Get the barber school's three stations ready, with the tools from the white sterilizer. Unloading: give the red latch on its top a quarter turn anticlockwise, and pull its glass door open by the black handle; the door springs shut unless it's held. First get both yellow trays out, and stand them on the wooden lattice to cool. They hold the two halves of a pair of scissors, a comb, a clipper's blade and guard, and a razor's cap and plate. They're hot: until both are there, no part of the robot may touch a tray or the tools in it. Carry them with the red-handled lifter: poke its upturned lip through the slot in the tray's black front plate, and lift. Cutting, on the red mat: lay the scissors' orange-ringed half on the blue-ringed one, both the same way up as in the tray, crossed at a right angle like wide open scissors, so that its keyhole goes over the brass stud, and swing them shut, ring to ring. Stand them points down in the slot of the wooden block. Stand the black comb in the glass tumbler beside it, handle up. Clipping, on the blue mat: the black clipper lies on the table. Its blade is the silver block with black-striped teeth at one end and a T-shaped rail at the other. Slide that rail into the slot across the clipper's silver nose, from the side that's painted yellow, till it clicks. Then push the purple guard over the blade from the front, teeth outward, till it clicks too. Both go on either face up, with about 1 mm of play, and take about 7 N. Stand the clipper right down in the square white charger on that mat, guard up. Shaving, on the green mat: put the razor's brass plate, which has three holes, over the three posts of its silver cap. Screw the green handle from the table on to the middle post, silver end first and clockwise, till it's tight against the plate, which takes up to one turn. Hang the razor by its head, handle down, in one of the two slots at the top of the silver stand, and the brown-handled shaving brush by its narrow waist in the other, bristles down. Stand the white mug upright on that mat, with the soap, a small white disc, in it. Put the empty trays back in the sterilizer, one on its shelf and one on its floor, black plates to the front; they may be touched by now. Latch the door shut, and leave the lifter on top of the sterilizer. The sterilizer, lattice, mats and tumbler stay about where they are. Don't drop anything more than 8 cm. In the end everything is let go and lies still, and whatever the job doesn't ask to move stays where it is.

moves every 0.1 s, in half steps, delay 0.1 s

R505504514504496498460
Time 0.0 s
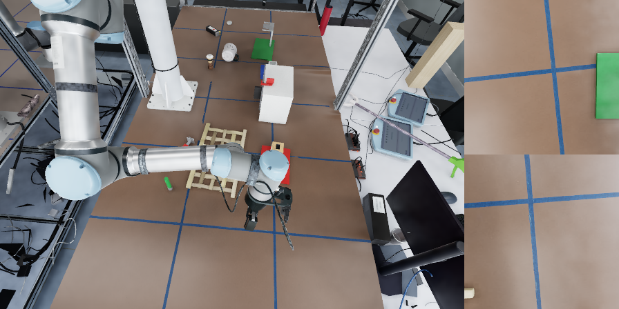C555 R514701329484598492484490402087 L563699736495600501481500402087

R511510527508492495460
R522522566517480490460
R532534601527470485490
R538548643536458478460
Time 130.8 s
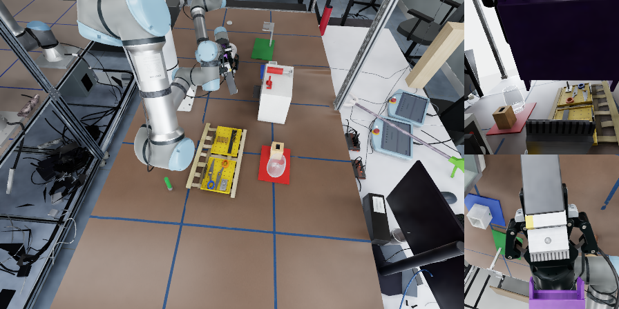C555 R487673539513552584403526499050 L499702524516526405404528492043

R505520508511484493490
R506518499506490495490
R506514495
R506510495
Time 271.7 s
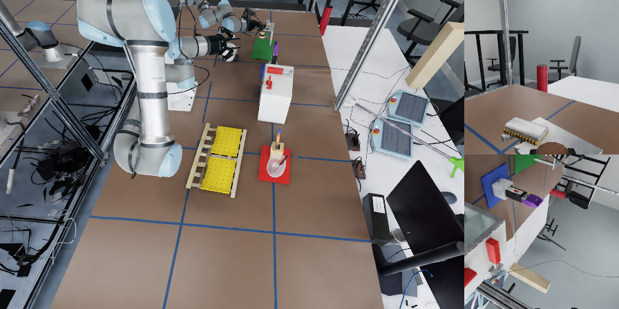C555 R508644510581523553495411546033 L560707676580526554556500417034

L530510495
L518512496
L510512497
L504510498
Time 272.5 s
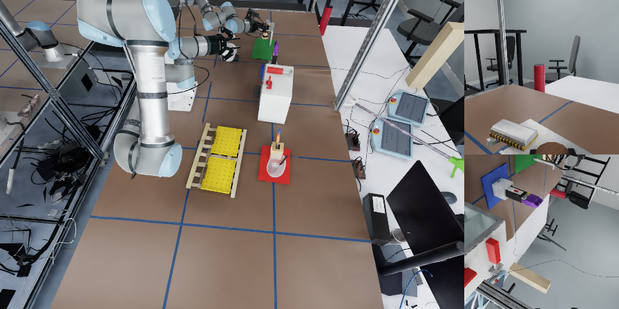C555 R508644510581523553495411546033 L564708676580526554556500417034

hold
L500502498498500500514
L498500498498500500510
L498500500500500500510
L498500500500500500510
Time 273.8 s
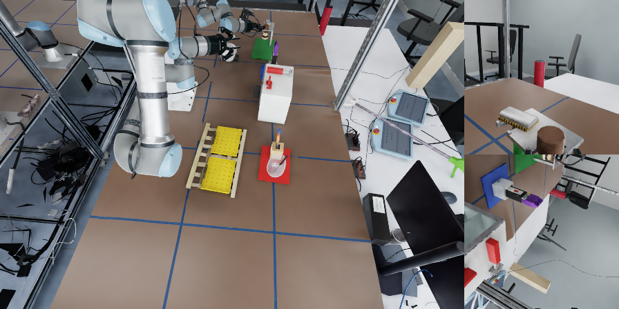C555 R508644510581523553495411546033 L555706670580530552557490418043

L449518487378482479500
L449520489365480479500
L449522491360474483500
L449520491356470486500
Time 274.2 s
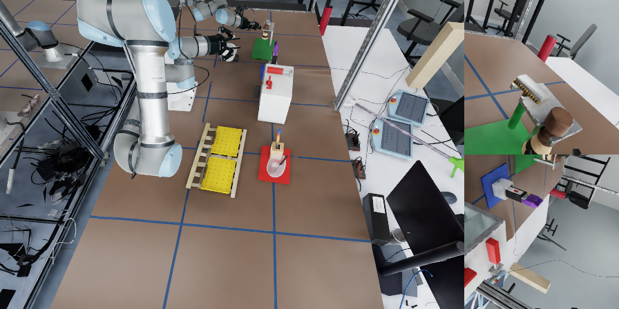C555 R508644510581523553495411546033 L548708668580547536559445441043

L449520491357464494500
L449520491355460500500
L449522493358454507500
L449520495359450515500
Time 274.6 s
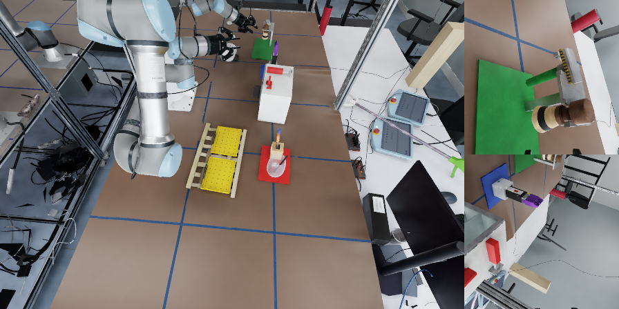C555 R508644510581523553495411546033 L542711666578561515562422493043

L449520495362446523500
L449520495364444531500
L447520495369442539500
L447520495372440546500
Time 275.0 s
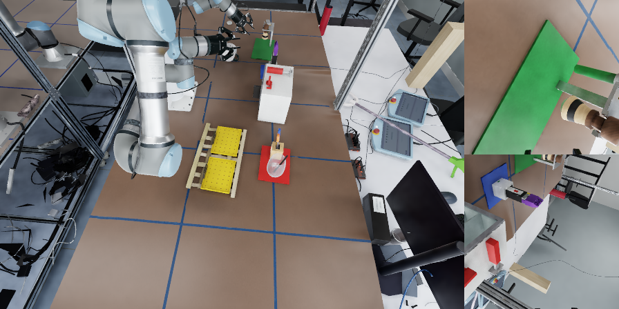C555 R508644510581523553495411546033 L537713665572570496564436542043

L447520495377436554500
L447520495381434561500
L447520497386432571500
L447520495391432577500
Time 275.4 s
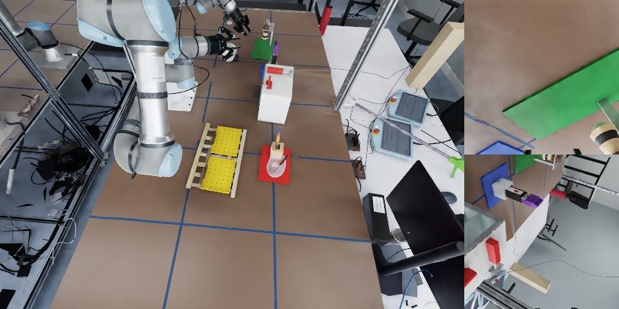C555 R508644510581523553495411546033 L531716665560576474556483581044

L447518493400432586500
L447518493406432593500
L447518493413432601500
L447518495420432606500
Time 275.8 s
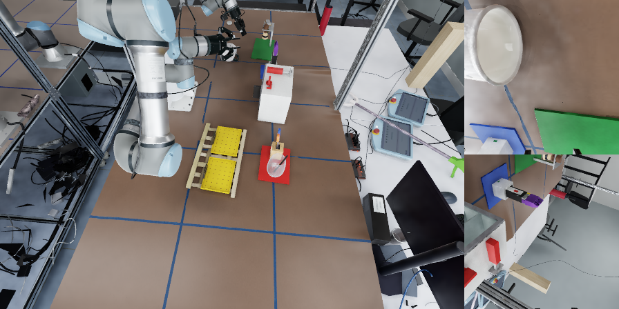C555 R508644510581523553495411546033 L525719664544578455528536589044

L447518495424434610500
L447518495428436613500
L449518495434440613500
L451516497440444612500
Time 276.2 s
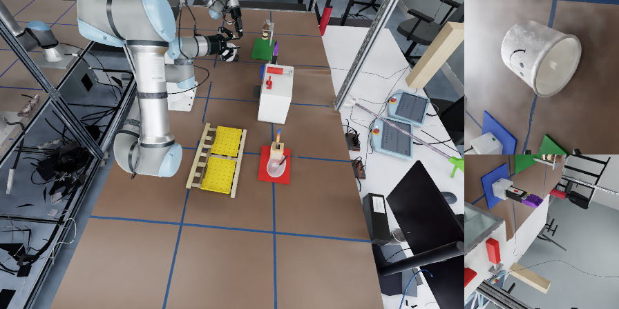C555 R508644510581523553495411546033 L518721664524575438480566572044

L458514498449452599500
L464512497458460588500
L470510499468468569500
L478508498475476557500
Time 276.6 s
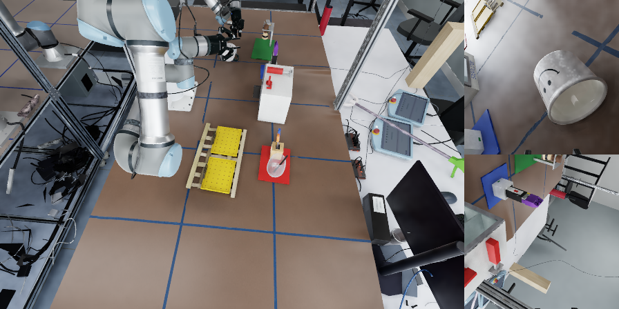C555 R508644510581523553495411546033 L513723663508566425439563548044

L484504500482482540500
L488504499487488529500
L492502499492492521500
L494502499493494515500
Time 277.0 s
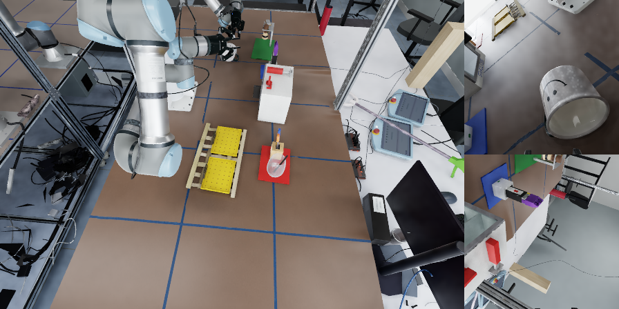C555 R508644510581523553495411546033 L511724663502560420424553537044

L496502498497496508500
L498500498499498506500
hold
hold
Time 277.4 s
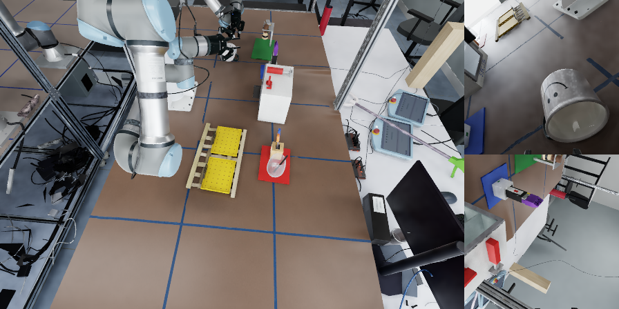C555 R508644510581523553495411546033 L510724663501559419421551535044

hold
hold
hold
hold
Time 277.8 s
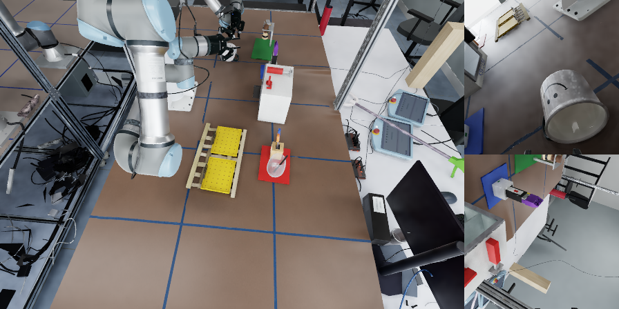C555 R508644510581523553495411546033 L510724663501559419421550535044

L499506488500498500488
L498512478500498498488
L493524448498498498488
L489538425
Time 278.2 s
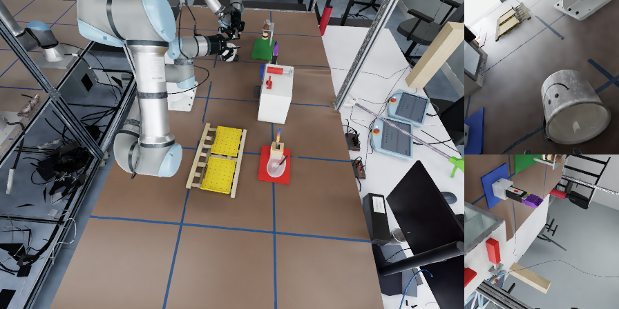C555 R508644510581523553495411546033 L510725662501559419421550535038

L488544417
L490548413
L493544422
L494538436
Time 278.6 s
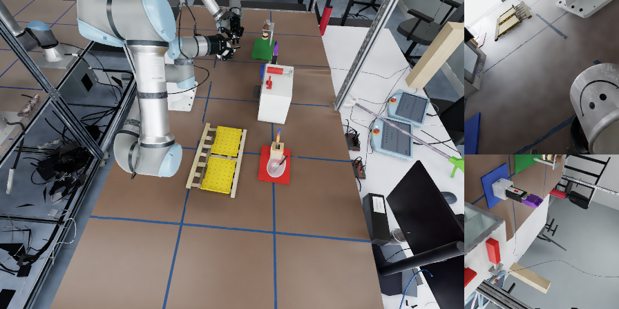C555 R508644510581523553495411546033 L509729653502558419421550534032

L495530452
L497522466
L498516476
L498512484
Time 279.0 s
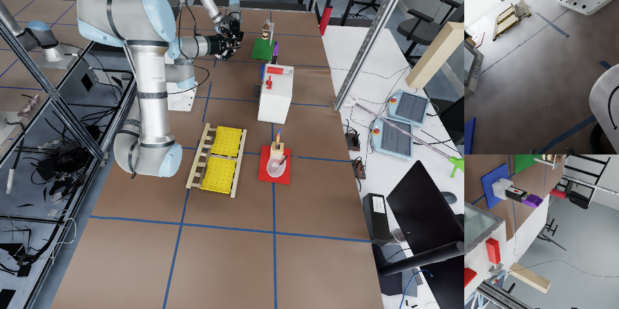C555 R508644510581523553495411546033 L509733646502558419421550534032

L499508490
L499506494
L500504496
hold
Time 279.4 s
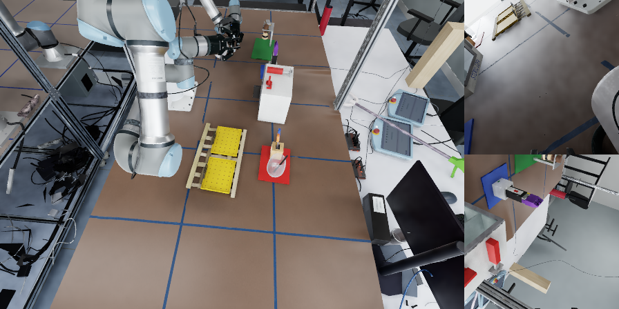C555 R508644510581523553495411546033 L509734645502558419421550534032

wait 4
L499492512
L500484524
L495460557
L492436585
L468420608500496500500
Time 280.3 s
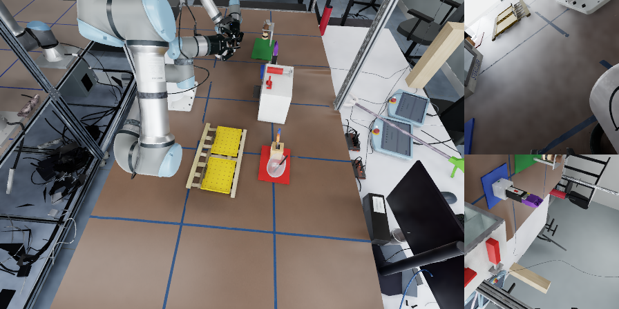C555 R508644510581523553495411546033 L509733647502558419421551534032

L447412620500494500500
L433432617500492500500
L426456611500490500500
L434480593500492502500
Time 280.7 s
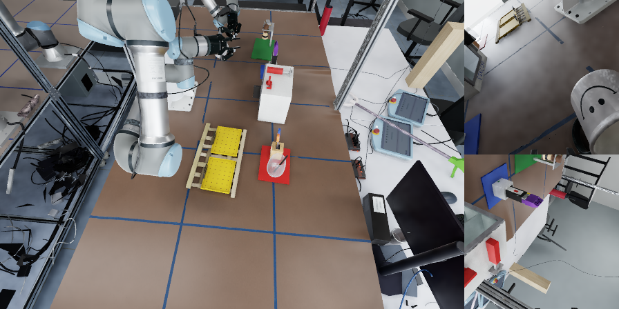C555 R508644510581523553495411546033 L504724660504558419420551533032

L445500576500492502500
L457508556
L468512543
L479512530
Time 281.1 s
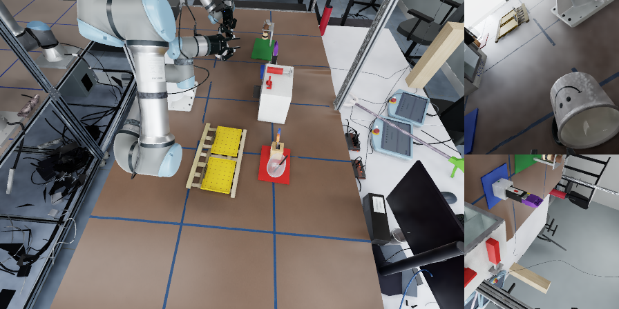C555 R508644510581523553495411546033 L497723669506558419419550530032

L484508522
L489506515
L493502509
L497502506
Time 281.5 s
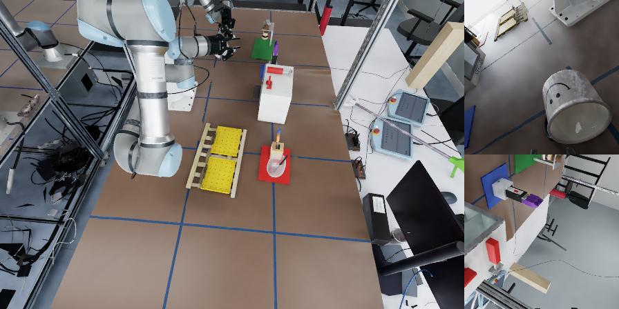C555 R508644510581523553495411546033 L495724672506558419419550530032

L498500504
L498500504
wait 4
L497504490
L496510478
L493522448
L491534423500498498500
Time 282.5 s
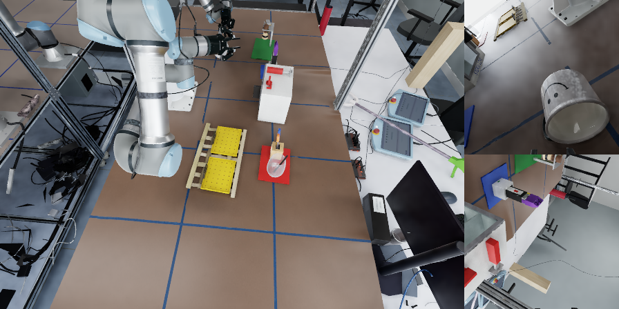C555 R508644510581523553495411546033 L494725672506558419419550530032

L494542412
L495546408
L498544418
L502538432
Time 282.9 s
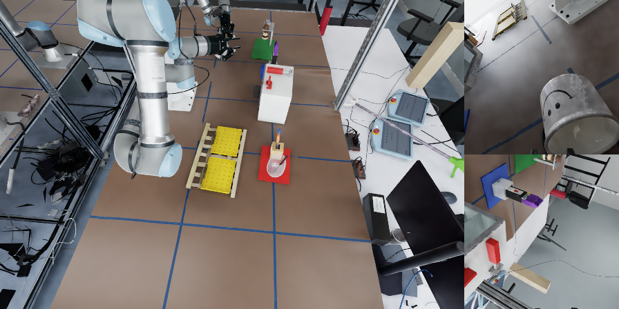C555 R508644510581523553495411546033 L494729663507558419419550529032

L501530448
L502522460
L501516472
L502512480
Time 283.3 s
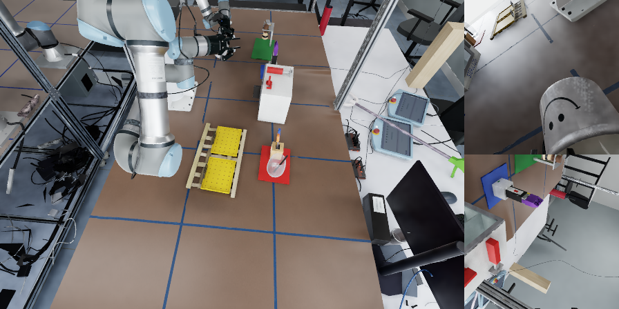C555 R508644510581523553495411546033 L494733656507558419419551529032

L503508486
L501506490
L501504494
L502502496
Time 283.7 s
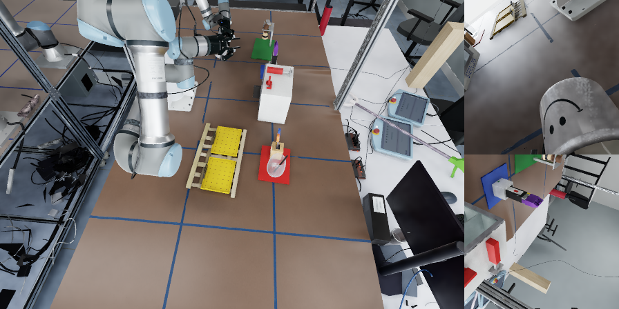C555 R508644510581523553495411546033 L494734654507558419419551529032

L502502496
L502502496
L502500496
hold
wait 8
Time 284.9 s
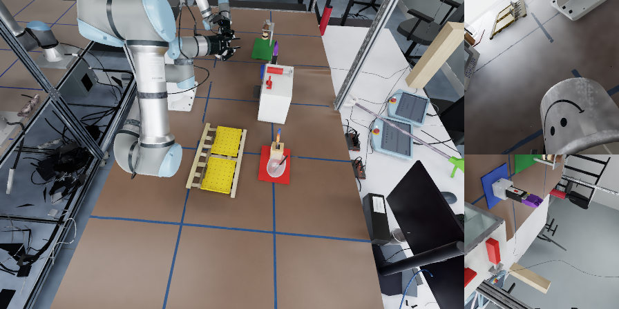C555 R508644510581523553495411546033 L494734654507558419419551529032

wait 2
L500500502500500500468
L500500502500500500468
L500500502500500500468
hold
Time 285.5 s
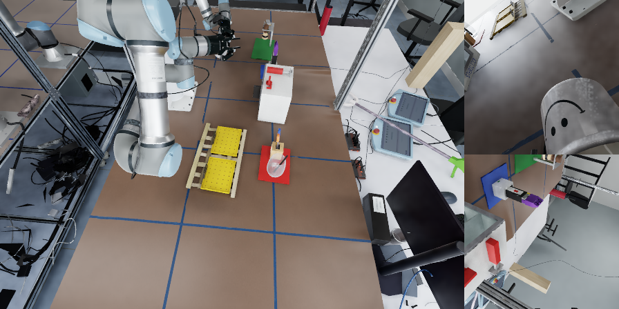C555 R508644510581523553495411546033 L494734654507558419419551529017

L500500502500500500483
L498502502502500502490
L498502502502500502490
L498502502502500502490
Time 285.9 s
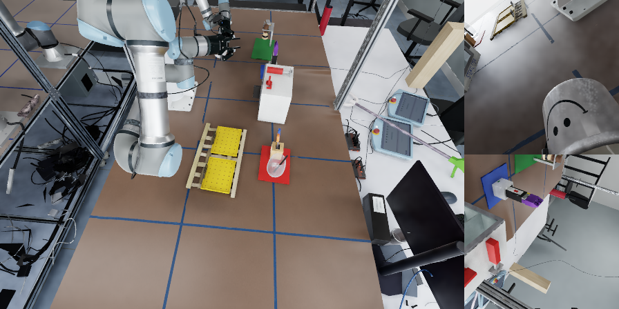C555 R508644510581523553495411546033 L494734654507558419419551529010

hold
hold
hold
hold
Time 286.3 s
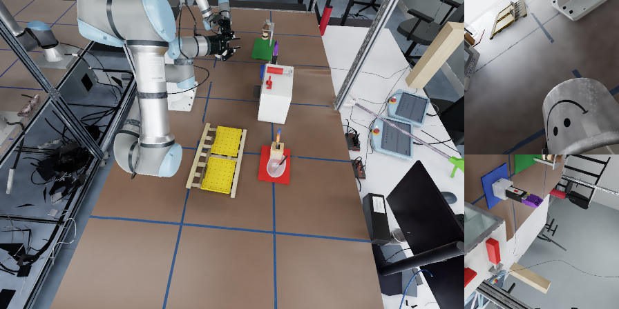C555 R508644510581523553495411546033 L494734654507558419419550529010

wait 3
L498488502
L498474502
L514448499507504487490
L530426495512510475490
L557426491524518452490
L579432486534526434490
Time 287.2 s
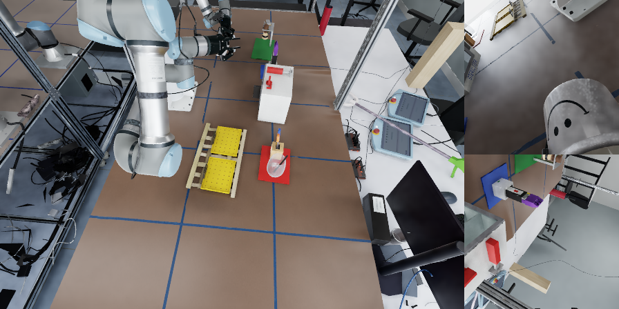C555 R508644510581523553495411546033 L496729654508560420421553532010

L599444485545534421490
L611454481554540413490
L619464481560546410490
L623470480566548409490
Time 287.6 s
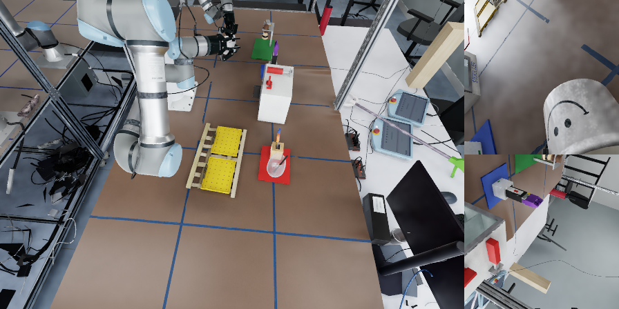C555 R508644510581523553495411546033 L506723651518568429445567550010

L625476480570552413490
L627482480574554417490
L627488482579556422490
L626492478581558426490
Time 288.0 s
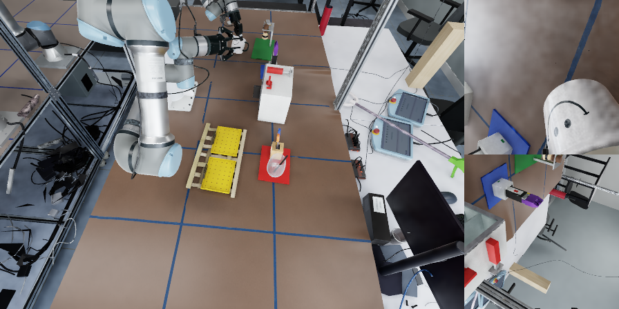C555 R508644510581523553495411546033 L521720649532577445483562577010

L626498478584560434490
L624504478586560438490
L615506479581556448490
L603508482576550455490
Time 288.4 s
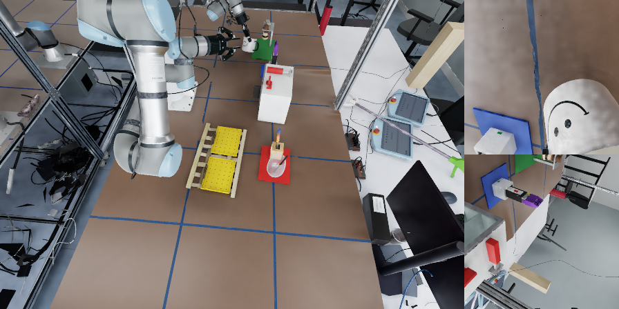C555 R508644510581523553495411546033 L537720647545582463518532593010

L583506484563540464490
L567506488551532471490
L549504489538524480490
L537504490529518485490
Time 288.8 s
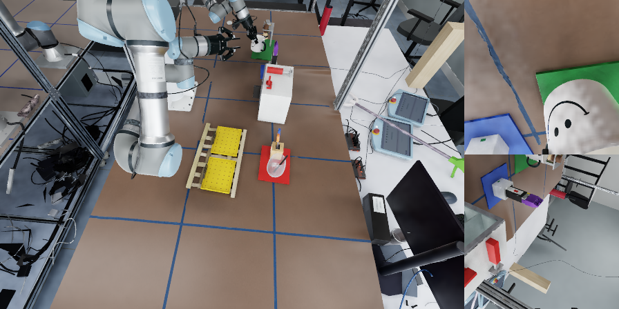C555 R508644510581523553495411546033 L548721645553582479539498592010

L525502492519514490490
L515500493513510493490
L510500495508506495490
L506500497
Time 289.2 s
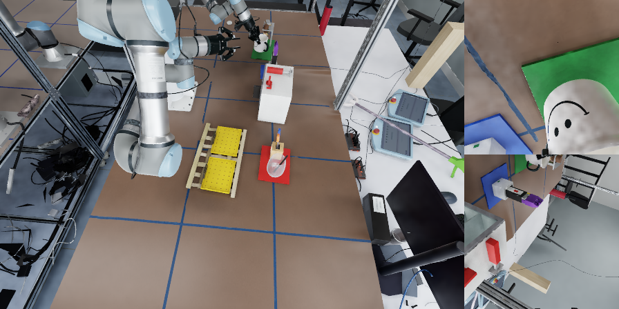C555 R508644510581523553495411546033 L551722644555581482543490590010

hold
hold
hold
hold
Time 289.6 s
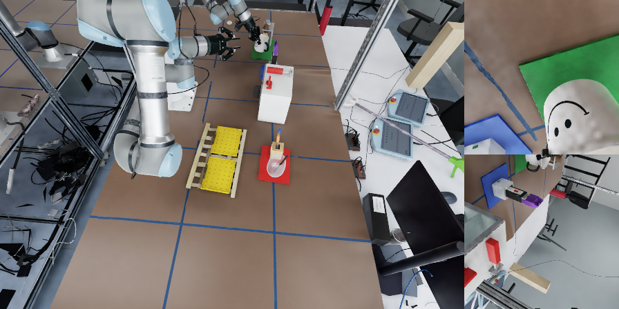C555 R508644510581523553495411546033 L552722644556581483544488589010

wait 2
L498500500
L496500500498502500490
L496500500
L496500500496502502490
L496508502
L496514502
L498524504
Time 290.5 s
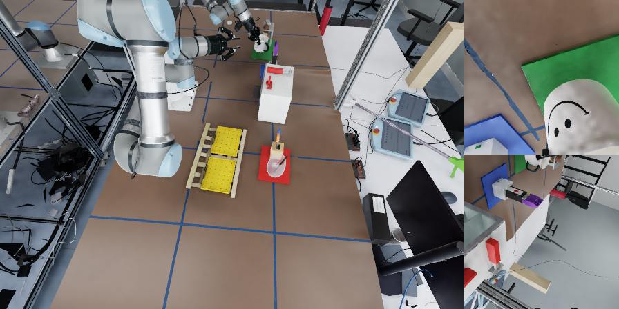C555 R508644510581523553495411546033 L551722643556581481545489589010

L498534502
L498538500
L500540500
L500534500
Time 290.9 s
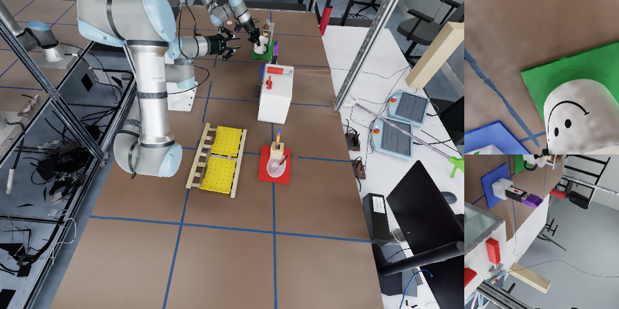C555 R508644510581523553495411546033 L551725644555581481545490589010

L500528500
L500522500
L500518500
L500514500
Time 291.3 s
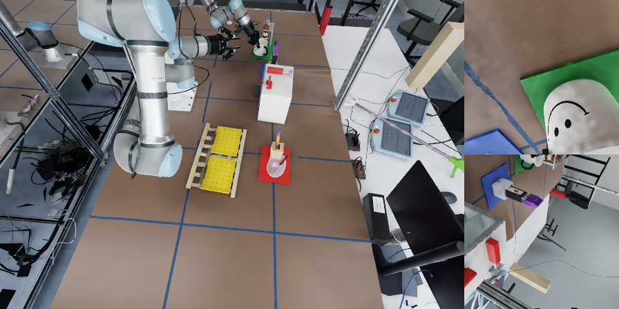C555 R508644510581523553495411546033 L551729644555581481545490589010

L500508500
L500504498
hold
hold
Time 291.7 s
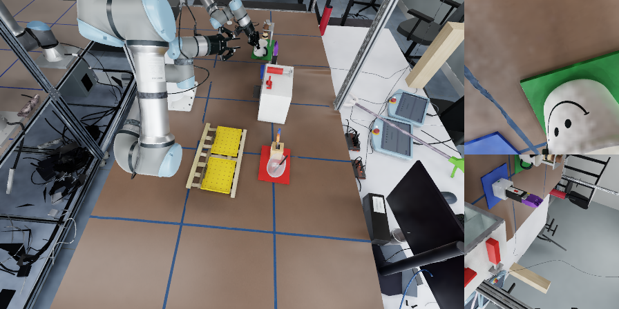C555 R508644510581523553495411546033 L551730644555581481545490589010

hold
L500502500498500500516
L498500500498500500516
L498500500498500500516
L498500500498500500516
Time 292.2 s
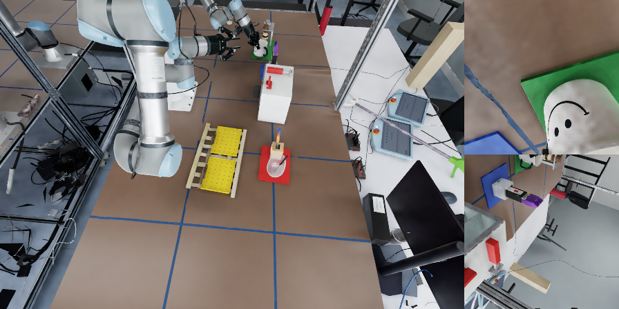C555 R508644510581523553495411546033 L551730644555581481545490589014

L490490505500500500507
L483478508
L465452517
L450428525
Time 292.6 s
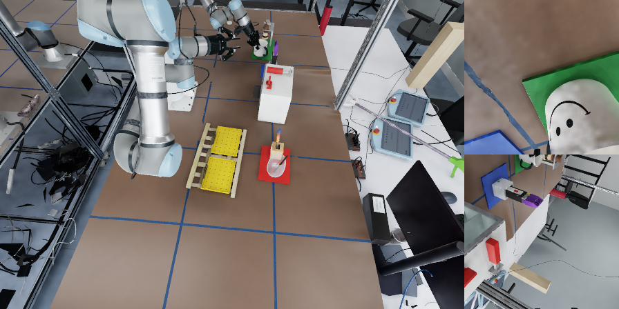C555 R508644510581523553495411546033 L550729644555581480545491589026

L441432552507504505500
L437442576511508509500
L433462621522514518500
L431476657528518523500
